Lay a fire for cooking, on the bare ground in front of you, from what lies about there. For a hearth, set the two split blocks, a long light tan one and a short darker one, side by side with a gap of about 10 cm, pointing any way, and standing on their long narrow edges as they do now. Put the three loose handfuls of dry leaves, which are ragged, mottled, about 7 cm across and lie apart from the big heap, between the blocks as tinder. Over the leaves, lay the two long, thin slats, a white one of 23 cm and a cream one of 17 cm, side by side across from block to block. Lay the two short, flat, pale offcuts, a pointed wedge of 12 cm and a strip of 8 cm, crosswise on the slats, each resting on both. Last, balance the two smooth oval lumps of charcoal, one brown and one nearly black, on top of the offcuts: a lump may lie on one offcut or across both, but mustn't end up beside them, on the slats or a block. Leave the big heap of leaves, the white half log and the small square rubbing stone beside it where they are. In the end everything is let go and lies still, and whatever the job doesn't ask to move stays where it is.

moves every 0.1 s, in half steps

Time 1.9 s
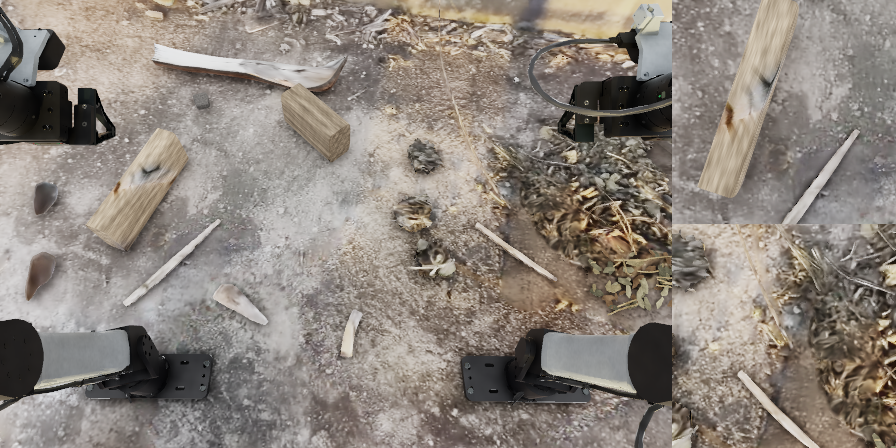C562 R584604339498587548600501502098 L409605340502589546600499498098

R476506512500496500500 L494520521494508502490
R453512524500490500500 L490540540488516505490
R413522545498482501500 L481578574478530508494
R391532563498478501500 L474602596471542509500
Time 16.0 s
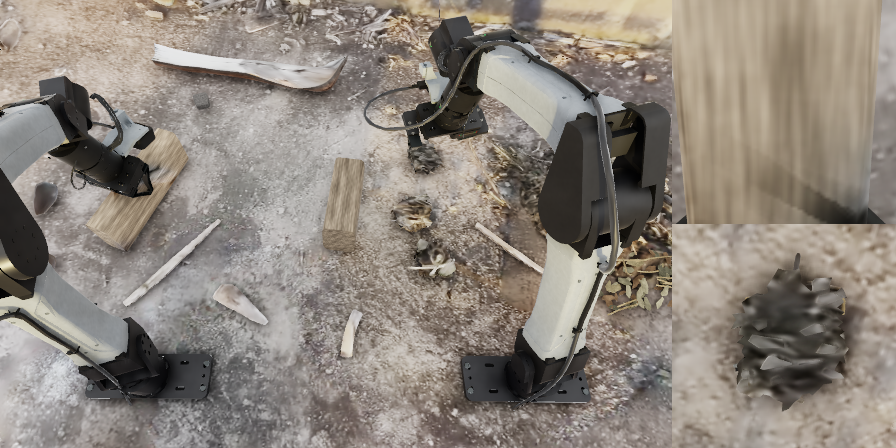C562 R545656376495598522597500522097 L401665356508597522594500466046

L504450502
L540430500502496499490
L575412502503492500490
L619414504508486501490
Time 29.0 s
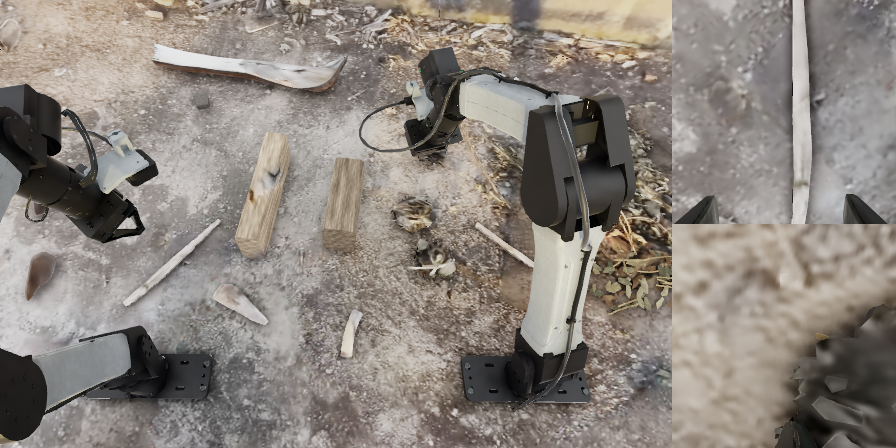C562 R542674385490595529596502528000 L415640324515597517576500435047

R517512467482504491514
R517490467482504491511
R519466473485504492536
R523442481487504490528
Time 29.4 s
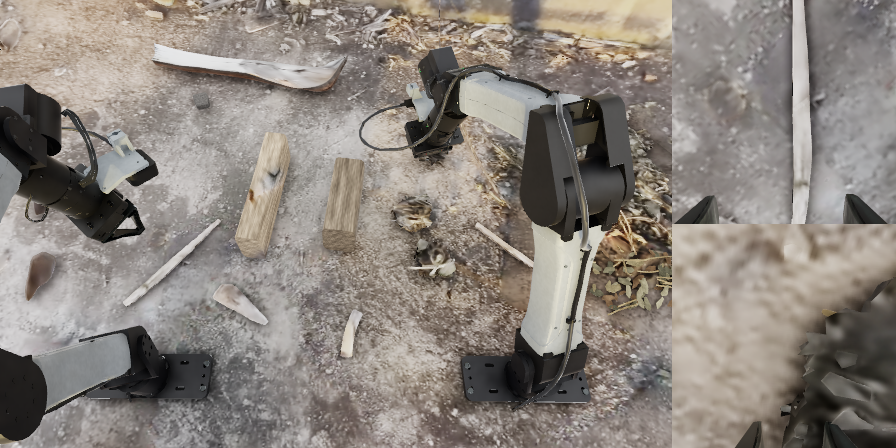C562 R542673381491597523596503528031 L415640324515597517576500435047

R525420502494504492540
R527406522500502494530
R530416527502502496540
R535434520498502494532
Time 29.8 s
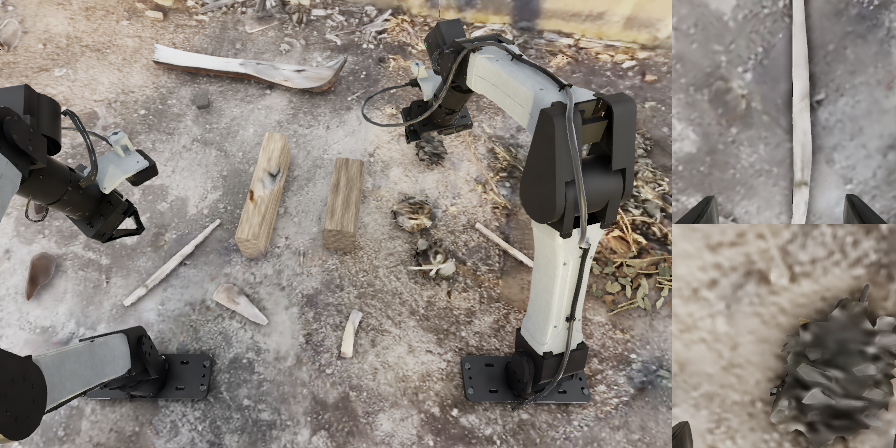C562 R544662385491597523596502527086 L415640324515597517576500435047

R529460507498502494519
R520474499498500494500
R513478494
R512476498
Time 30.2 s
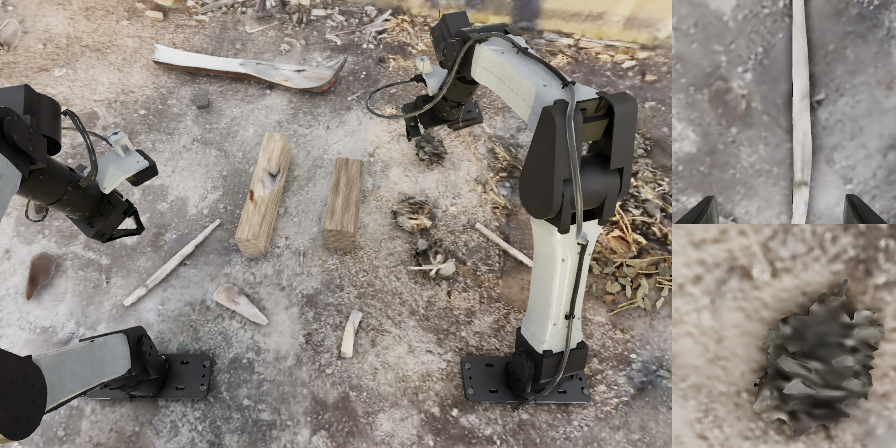C562 R546661385492598520596502526097 L415640324515597517576500435047

R510476502
R510476505
R508476506505500496500
R506476508506502498500
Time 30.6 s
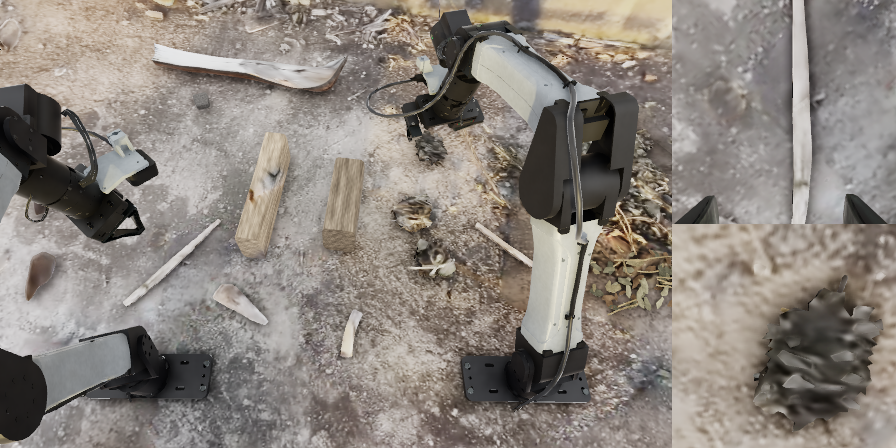C562 R546660385493598519596502527097 L415640324515597517576500435047

R508482506
R507488502
R504490502
R501490502
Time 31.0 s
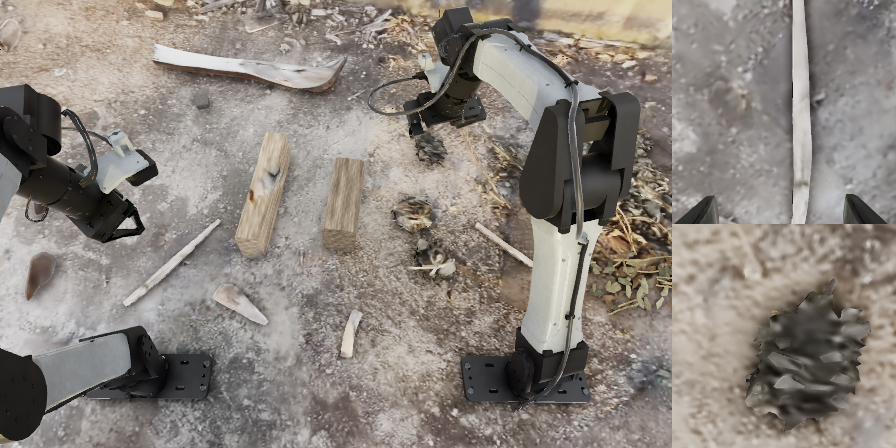C562 R547660386494598520596501526097 L415640324515597517576500435047

R500490500
R498490501
R498490501
R497490500
R498492501
R498494501
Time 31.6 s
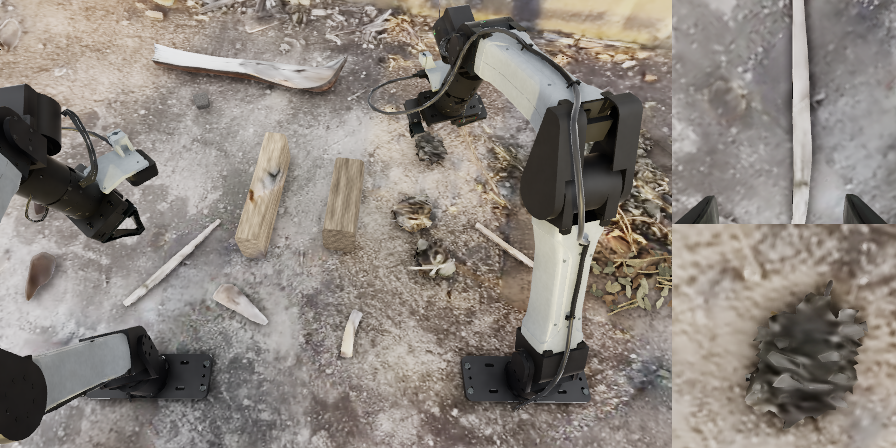C562 R547659386494598521596500526097 L415640324515597517576500435047

R499498498
hold
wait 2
R501508502497512500500
R503512503496524501500
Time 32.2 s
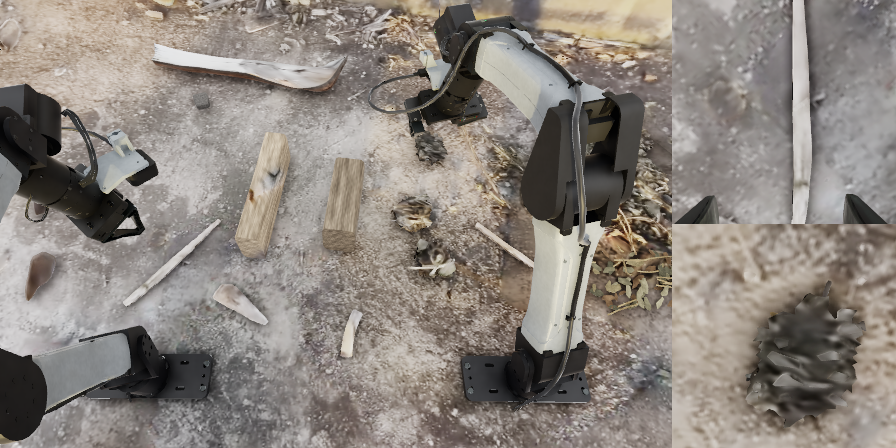C562 R547658386494597522597500525097 L415640324515597517576500435047

R507520505494546500500
R509526508493562501500
R511538509492578499500
R509552508490586498500
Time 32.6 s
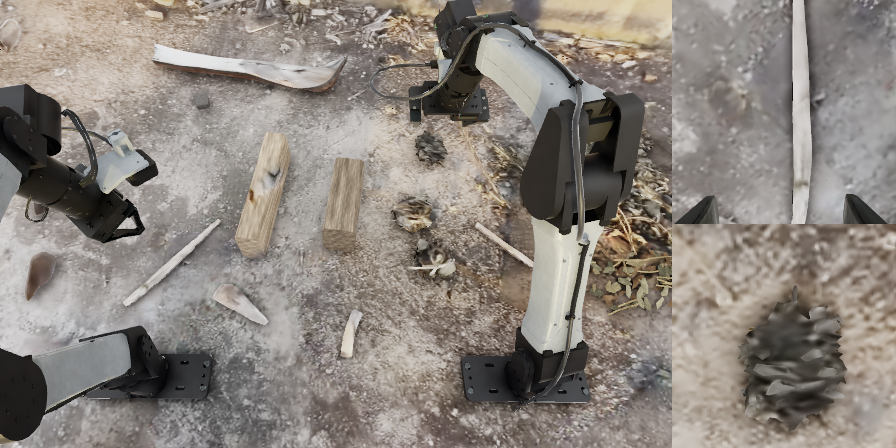C562 R549657388499597524600502495097 L415640324515597517576500435047

R508566504489590496500
R506570498489592496500
R505564496493592495500
R506560498496594495500
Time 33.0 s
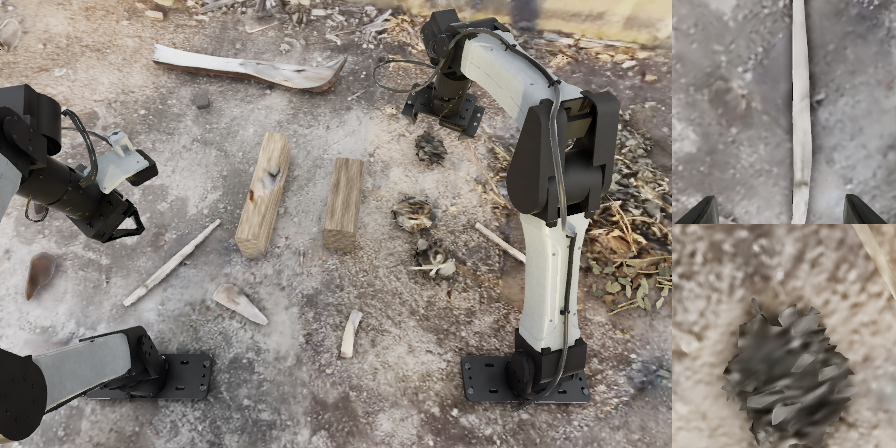C562 R549662388508598520588502453097 L415640324515597517576500435047

R507576496498574494500
R506594495498556494500
R506598495495534494500
R505598496494518492500
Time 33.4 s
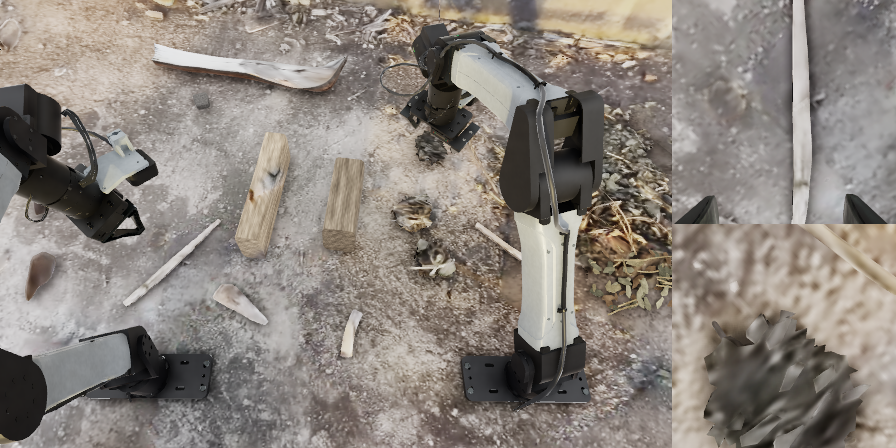C562 R550669388514597518573502431097 L415640324515597517576500435047

R500586500495508494500
R500576497495504494500
R500562497495502494500
R500552497494500492500
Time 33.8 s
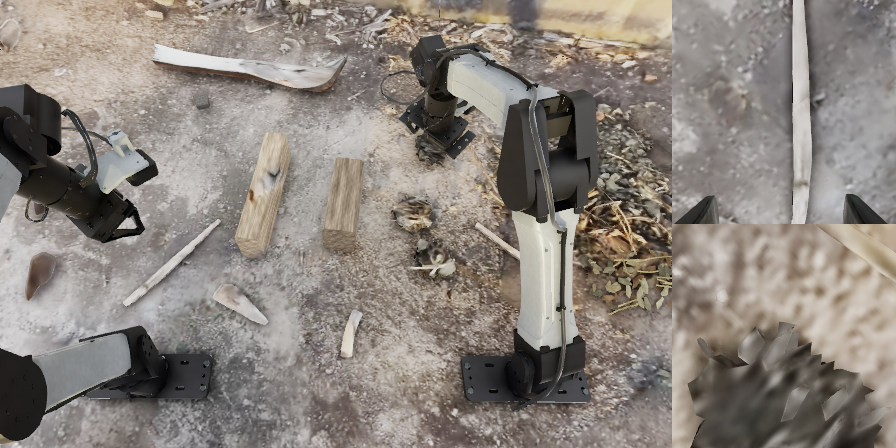C562 R550674389514597519571503429097 L415640324515597517576500435047

R500548494492500494495
R501548492491500492495
R501546492491500492490
R501546492492500494490
